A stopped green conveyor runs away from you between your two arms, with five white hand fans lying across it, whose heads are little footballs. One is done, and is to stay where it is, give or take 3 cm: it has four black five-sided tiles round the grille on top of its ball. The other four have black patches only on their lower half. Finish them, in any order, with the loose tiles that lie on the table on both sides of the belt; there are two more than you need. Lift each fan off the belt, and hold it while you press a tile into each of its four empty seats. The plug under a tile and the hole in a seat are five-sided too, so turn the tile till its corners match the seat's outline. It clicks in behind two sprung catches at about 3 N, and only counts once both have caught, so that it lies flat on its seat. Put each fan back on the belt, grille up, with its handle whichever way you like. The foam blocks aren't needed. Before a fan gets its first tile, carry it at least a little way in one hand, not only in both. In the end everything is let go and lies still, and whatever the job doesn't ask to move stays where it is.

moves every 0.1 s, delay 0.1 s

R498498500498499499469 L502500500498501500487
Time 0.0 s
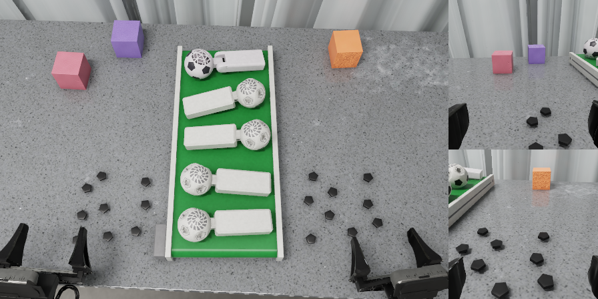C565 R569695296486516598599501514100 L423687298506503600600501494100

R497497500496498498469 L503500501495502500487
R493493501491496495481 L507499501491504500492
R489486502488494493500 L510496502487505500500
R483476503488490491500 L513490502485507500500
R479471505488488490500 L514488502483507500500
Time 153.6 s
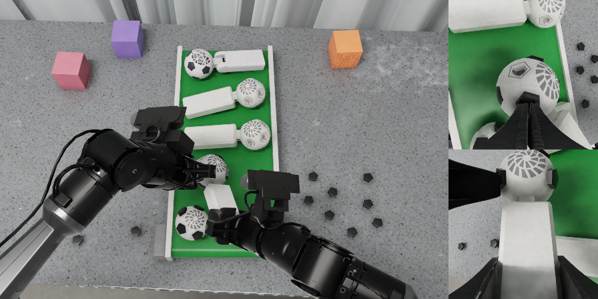C565 R498674299450572547585552511044 L488673317545585528589459482003

L506507505499501501500
L507509505498501502500
L506507505
R498499500 L505505504
R497498500 L503504503
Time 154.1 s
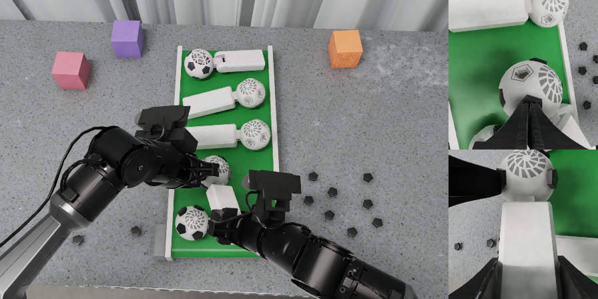C565 R498675299451574547586551510044 L489674317544586526590459483003

R497497500 L503504503
R497497500 L503504502
R497497500 L503504502
R497498500 L503503502
R498497500 L503503502
R498497500 L502502501
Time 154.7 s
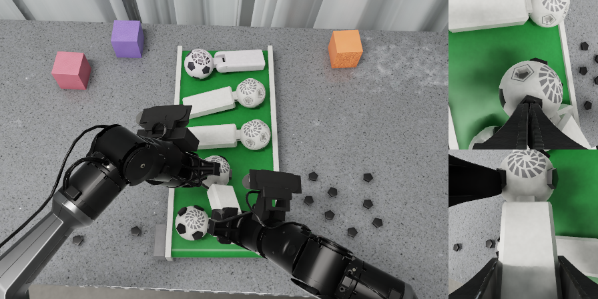C565 R499676299452574547586550509044 L489675318544586526590460483003

R497496500
R497496500
R497496500
R497496500 L497493499503500498500
R497496500 L494486497504499497500
R498497500 L488475494507498495500
R499497500 L483466492509497493500
R502501500 L480470492509499495534
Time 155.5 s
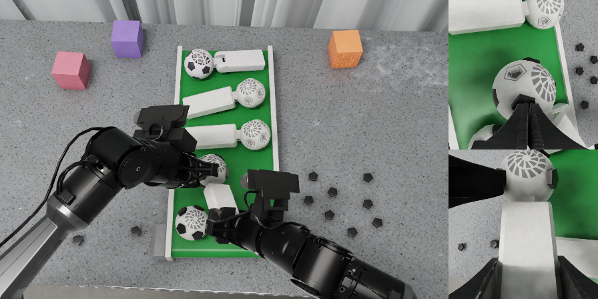C565 R496673299448571548584553513044 L488670316546584529589458481003

R507507500497503497490 L479477494509500498534
R509509500497503496490 L479494497508504503522
R508508500497503497490 L479507498506507508505
R506506500498502498490 L477519499506511512500
R504505500 L476524499506513515500
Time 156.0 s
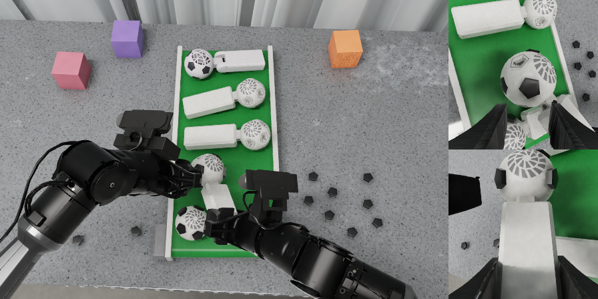C565 R497673299449572547585552512044 L482670314545583532588464470037

R503504500 L474526498506515516500
R502503501 L473526497506516516500
R502502501 L472526496506517516500
L472526495505517516500
L472525495504517516500
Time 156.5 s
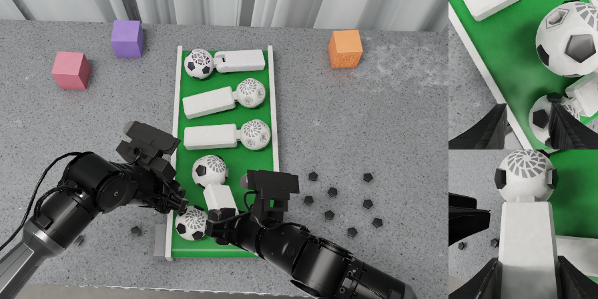C565 R498674299450573547585551511044 L474682311533591526583484447037

L472525494504517515500
L472525493503518515500
L472525492502518515500
L472524491501519515500
L471525489500519515500
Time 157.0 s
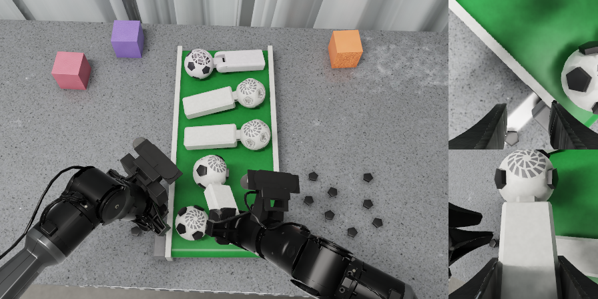C565 R498675299450573547585551511044 L465693307522596519567500426037

L470525488499519514500
L471524487499519514500
L478516491499513510500
L481515493497509509500
L483516494496506508500
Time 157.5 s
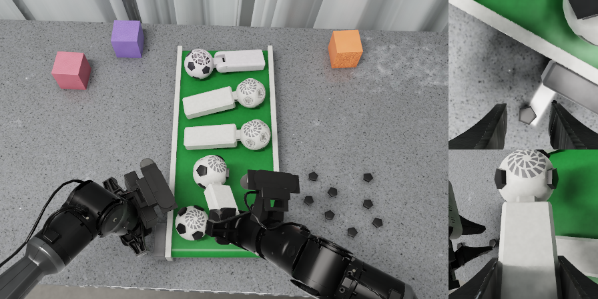C565 R498675299450573547585551511044 L458701303513598514546507412037

L484517494495505508500
L486518495494503508500
L488518496493501507500
L489515497494499506500
L490511497495498505500
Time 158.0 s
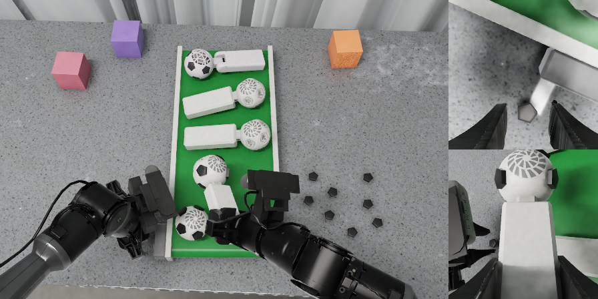C565 R498675299450573547585551511044 L457706302508599509540505409037

L490507497496498504500
L490505496497498504500
L490504496497498504500
L490507496496498504500
L490510496495498505500
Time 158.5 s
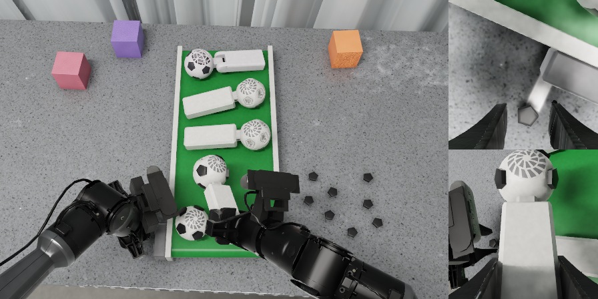C565 R498675299450573547585551511044 L457707302507599508540505409037

L491510496495498505500
L491510496494498505500
L491511496494498505500
L492508496495499504500
L492505496496499504500
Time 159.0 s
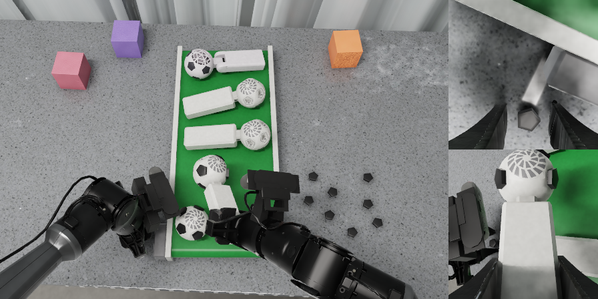C565 R498674299450573547585551511044 L456711302504600504541502409037

L493503496497499503500
L493502496497499503500
L493502496498499503500
L493501496498499503500
L493501496498499502500
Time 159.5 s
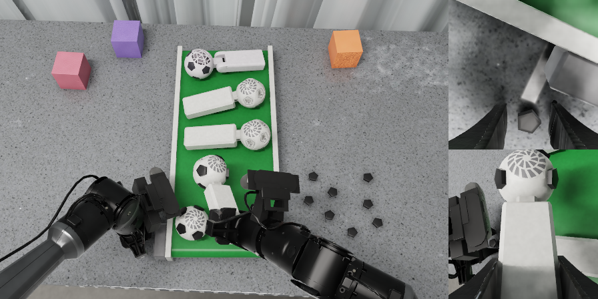C565 R498674299450573547585551511044 L456711302503600504540502409037

L494501496498499502500
L496501496
L498501497
hold
hold
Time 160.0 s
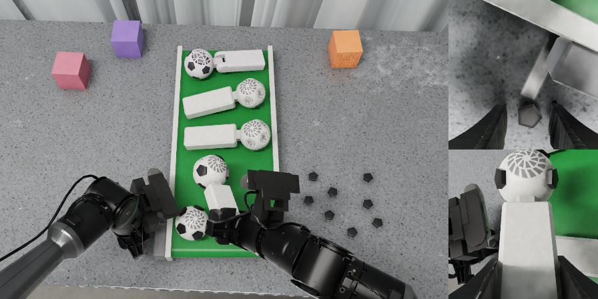C565 R498674299450573547585551511044 L454711301502600502541501409037

hold
L500499500500500500477
L500499500500500500477
L500499500500500500486
hold
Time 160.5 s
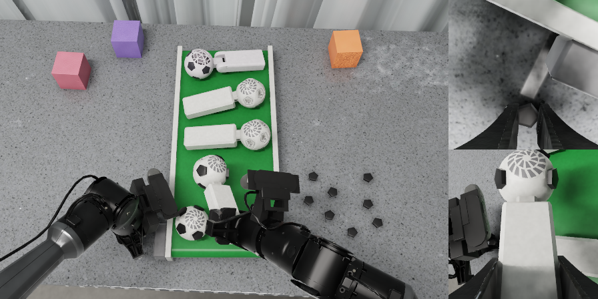C565 R498674299450573547585551511044 L454711301501600502541501409018

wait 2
R501502499500498499490 L500500500500500499506
R503503499500496498490
R506506498501491497490
R508507497502487497490
R509507497504484497490 L501494501502500498500
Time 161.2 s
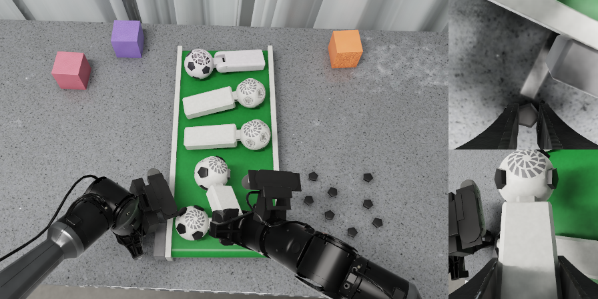C565 R500676299449574544586548518044 L454711301501600502541501409018

R509507497505482498490 L501488501505500497500
R508505498507482499490 L503480501507498494500
R507502499508482500490 L505475501508496491500
R505500499509483502490 L510478502504490488500
R503499499510483503490 L515482503501485486500
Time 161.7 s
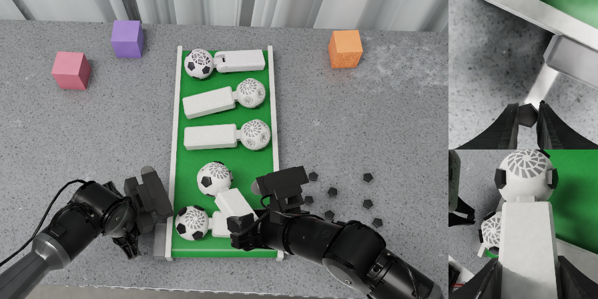C565 R506679299442572538580541544044 L454705301508599509544505411018

R501499499511485504490 L519483505498482485500
R500499500512485504490 L521482506497481484500
R499499500513487504490 L522481507497480483500
R498499501513488504490 L523480507496480482500
R498500501513489504490 L524479508496481482500
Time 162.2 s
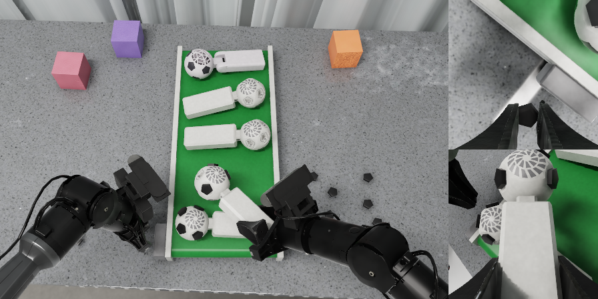C565 R508679299433564537567530568044 L460699302524597509566491426018

R498501502514490504490 L524477509496481481500
R500502503514491504490 L524475509495482481500
R501502504514493503490 L524474509495482481500
R502502505512495503490 L524473510495482481500
R503502505510497502490 L524472511494482480500
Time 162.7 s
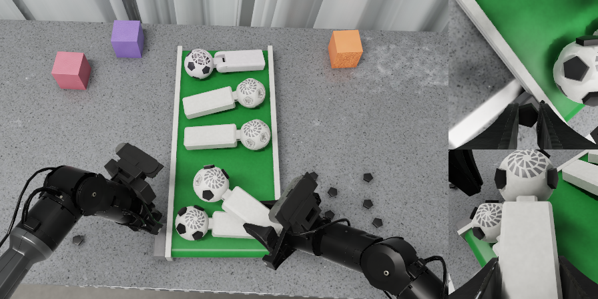C565 R511681301428554543556511582044 L467691305540591511579472445018

R501502504506498503490 L524470511494482479500
R499501502503499503490 L524468511493482479500
R496501499499499504490 L524466512493483478500
R495500496496499504490 L524464512493483478500
R494500495494499505490 L523463512493484477500
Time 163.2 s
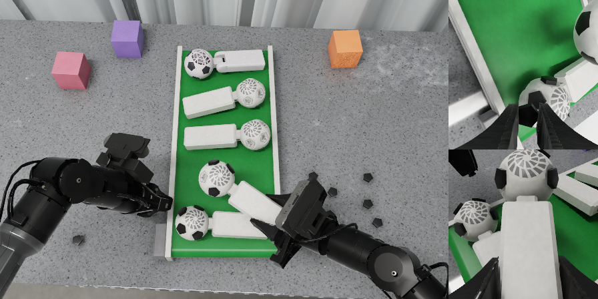C565 R513681304428550548555499583044 L474681308557581515580450468018

R493501494493499505490 L522461512492485477500
R492501494493499505490 L518470510495489482500
R492501493493499505490 L517471510496491484500
R492502494494499504490 L516473509496491484500
R494502495495499503490 L515474509496492485500
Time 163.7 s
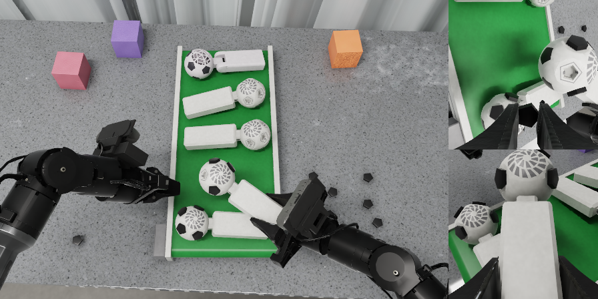C565 R513680303427549548556502583044 L478672310567571519574434485018

R496503496496499501490 L517480509496495487500
R497503498 L519484509496497489500
R498503499 L520487508496498490500
L519490506497499492500
L518492505498500493500
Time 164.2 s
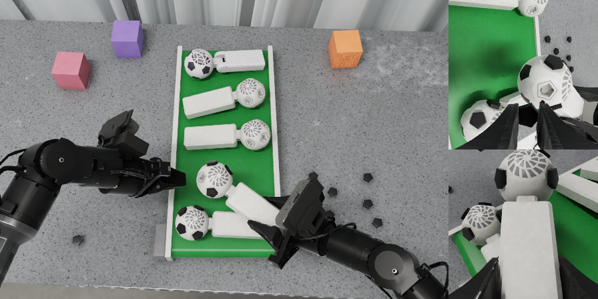C565 R512681302426549546556507583044 L480670313571568518570429492018

L519493504498501493500
L519493504498502493500
L518492504499501493500
L516490503500501493500
L514489502500500493500
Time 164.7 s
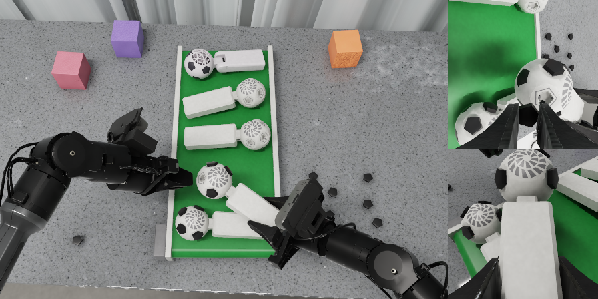C565 R512682302426550546555506583044 L483672313571569515570429493018

L513488502501500493500
L512487502501500493500
L512487502501500493500
L512487502501500493500
L510489502501500494500
L507493503501499496500
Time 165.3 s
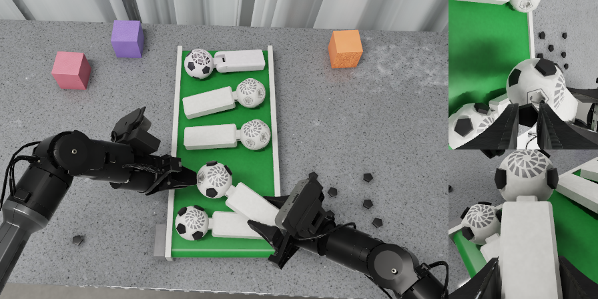C565 R512681302426550546555506583044 L485670313574566514567426493018

L504496503
L501498502
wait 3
L500501501
L501502502
L502503501499501500500
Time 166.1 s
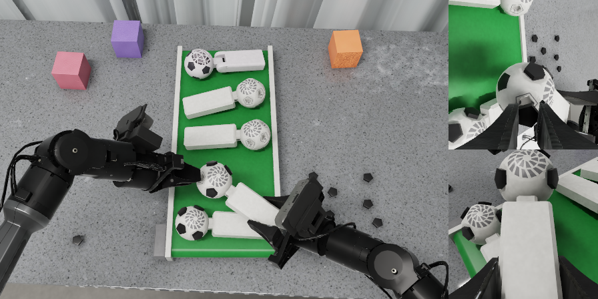C565 R512681302426550546555506583044 L486669314575565515566425493018

L503503501
L503503500
L503502499499501501500
L503502499
L502502499
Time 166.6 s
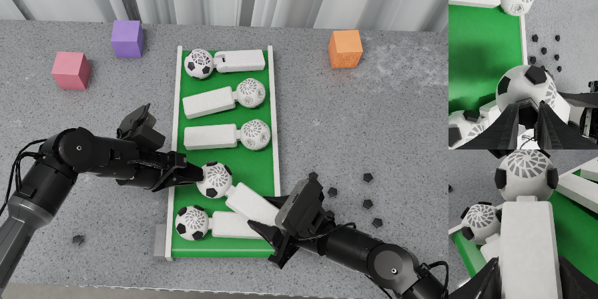C565 R512681302426550546555506583044 L487670314575565514566425493018

L501502500
L501502500499501501500
L501502500
L500502499
L500502498
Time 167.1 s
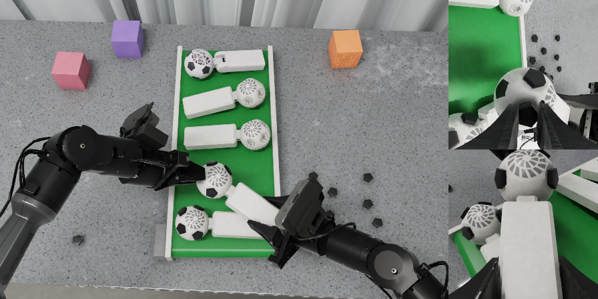C565 R512681302426550546555506583044 L488671315575565513566425493018

L500501497
L500502498
L501502498
L501502498
L501502498
L501502499
L502502499
L503503499499501501500
L504504499498502501500
L505505499
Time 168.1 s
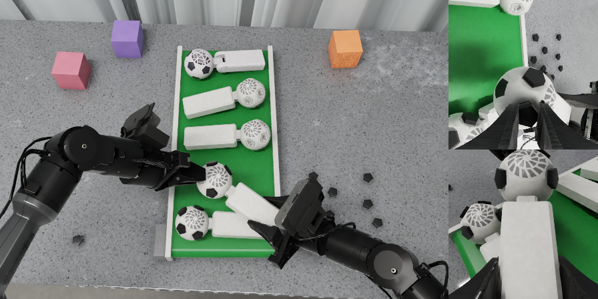C565 R512682303426550546555506583044 L488671315574566513567426493018

L506506499498502500500
R499498499 L506506498498502500500
R499498499 L506506498498502500500
R498497499 L506505498
R498497499 L505504498
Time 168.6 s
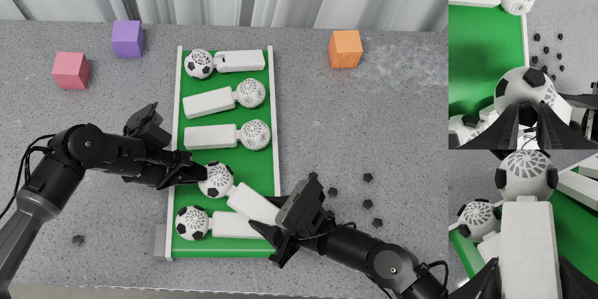C565 R512682303427551546556506583044 L489672315574566512567426493018

R498497499 L505504498
R498497499 L505504497
R498497498 L505504497
R498496498 L505504497
R498497498 L505504497
R498497498 L505504497
R498497498 L504502497
R498497498 L502501497
R498497498 L499498496500500499500
R498497498 L496496496
R498497499 L493493496501499499500
R499497499 L490491496502497498500
L488491496503497498500
L488491497503496498500
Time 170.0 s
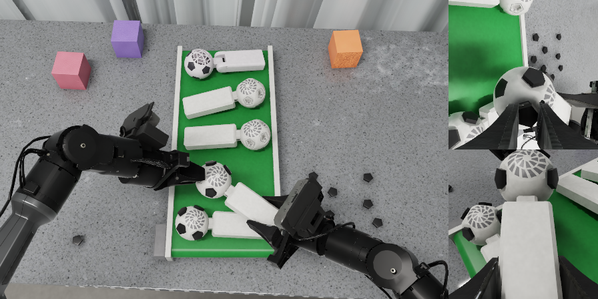C565 R511681302426550545554506584044 L487670314574565513567426492018

R503503502 L489492499503496498500
R503503502 L490492501502497498500
R503503502 L493494502502497499500
R502503501 L496497502
R502503501 L498498501500499499500
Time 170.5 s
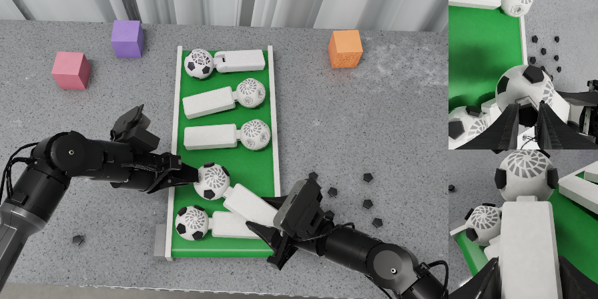C565 R511681302425549545554506584044 L485668313575565516566425493018

R502503501 L499499502
R502502501 L500500502
R502501501 L501501502500500500500
L501502503
L502502503
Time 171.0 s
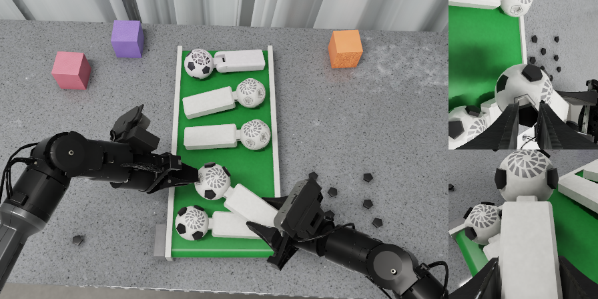C565 R511681302426550545555506584044 L485668313575565516566425493018

L501502503499500500500
L501501503
L500500504
L500499503
L500499502
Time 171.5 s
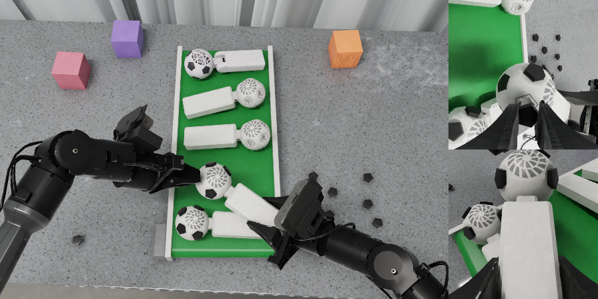C565 R512681302426550545555506583044 L486669314574565515566426493018

L500499502
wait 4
L500501500
L500503500499500500500
L502504500
L503505500498501500500
L503505500
L503503499
L503502499
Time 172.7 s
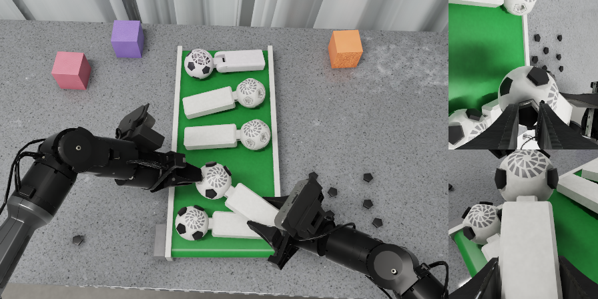C565 R512681302426550545555506583044 L486671314574566514567426494018

L503501498
L503501498
L503501499
L502501499
L502501500
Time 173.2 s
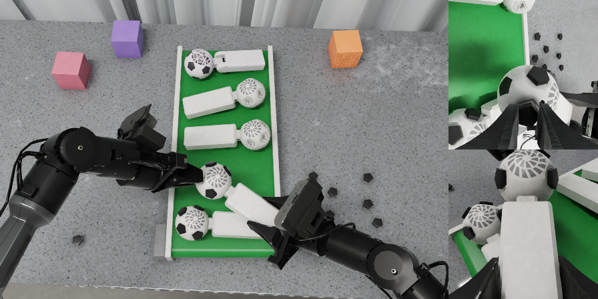C565 R512681302426550545555506583044 L487671314574566513567426494018

L502501500
L502501500
L502502500500501500500
L501502500
L501502500
L501502499
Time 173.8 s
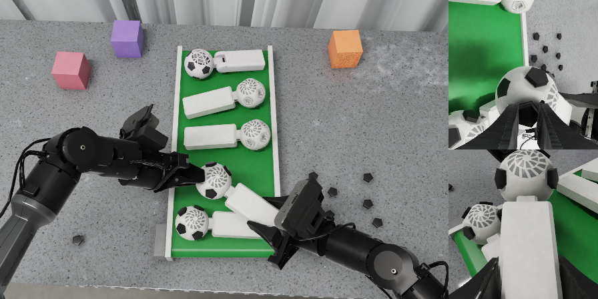C565 R512681302426550545555506583044 L488671314575565513566425494018

L502502499499501501500
L503503500
L503503500
L504503500499502501500
L504503500
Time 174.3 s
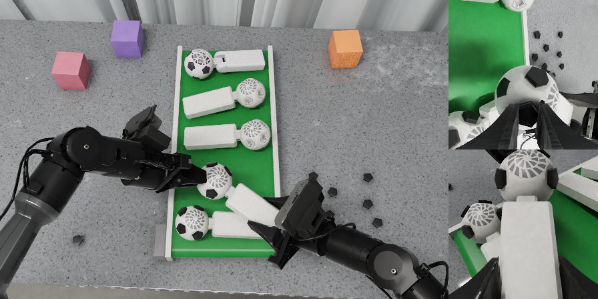C565 R512682302426550545555506583044 L489672314574566511567426494018

R498499500 L504503500
R498498500 L503502499
R498498500 L502501499
R498498500 L502501499
R498498500 L502501499
R499498500 L502501499
R498498500 L502501498
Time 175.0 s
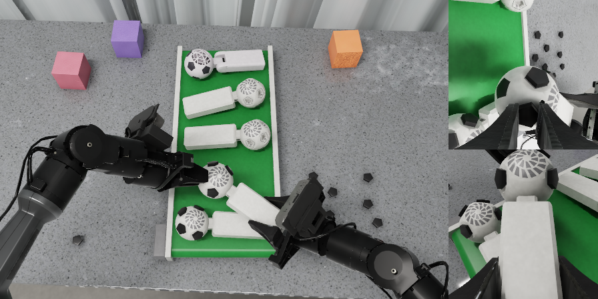C565 R512682303427550546556506583044 L489673315574566511567426494018

R498498499 L502501498
R498499499 L501501498
R499499499 L500500498499500500514
L498498498
L496497498500499499506
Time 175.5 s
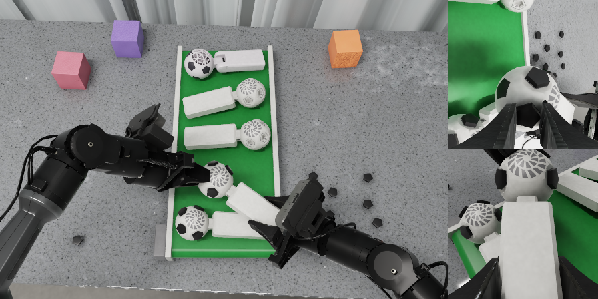C565 R512682303427550546556506583044 L489672315574566511567426493030

L494496498
L491494498501498499500
L488491497502497499500
L489492497501497499500
L492494498
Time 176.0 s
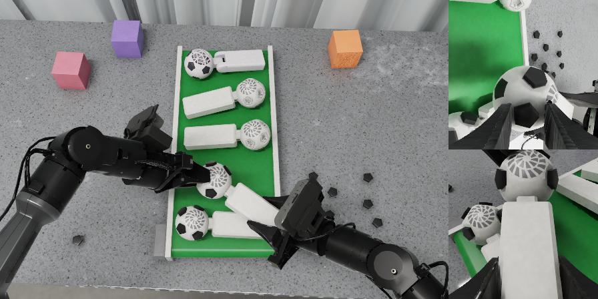C565 R511681302426549545555506584044 L489671314574566512567426492029

R502503501 L493496499
R502503501 L493497499
R502503501 L493497500
R502502501 L493496500
R501502500 L495497499
R501502500 L497498499
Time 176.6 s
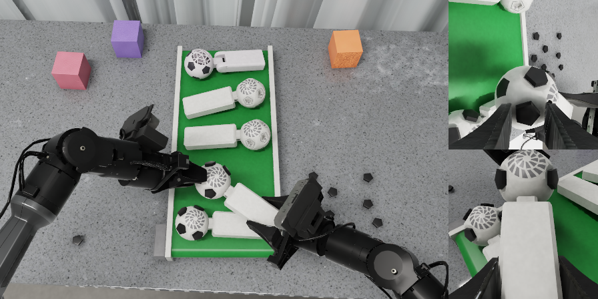C565 R511681302426549545555506584044 L487670314574565513567426493029

R501502500
R501502500
hold
hold
hold
hold
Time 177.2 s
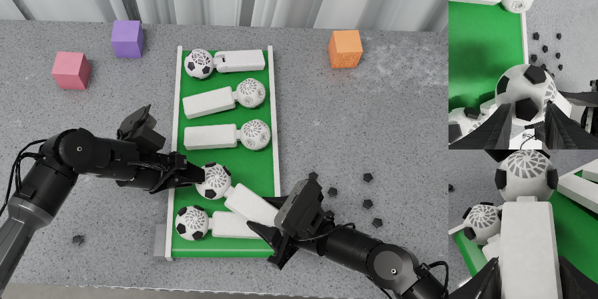C565 R512681302426550545555506584044 L487670314574565513566426494029

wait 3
L500501498500500500477
L500502496500501500477
L501503497500501500489
L502502498
L504503500500502500500
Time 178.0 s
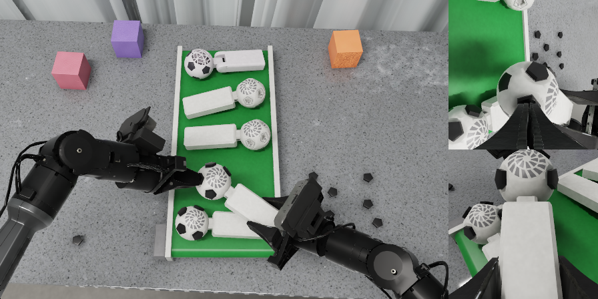C565 R512681302426550545555506584044 L487671313574566513567426494003

L506504501499502500500
L507505501
L508506502499502501500
L507505501
L506503502
L505502502
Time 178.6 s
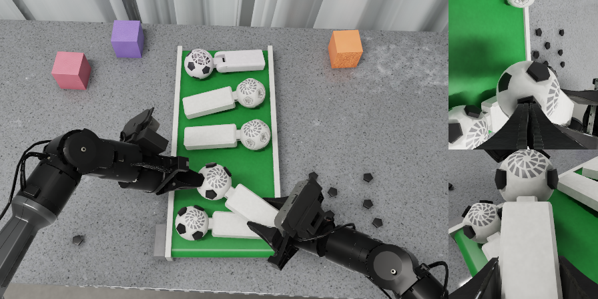C565 R512682302426550545555506583044 L488672313574566511567426495003

L505502501
L505502501
L505502501
L504502501
R499499500 L503502501
R499498500 L502501500
R498498500
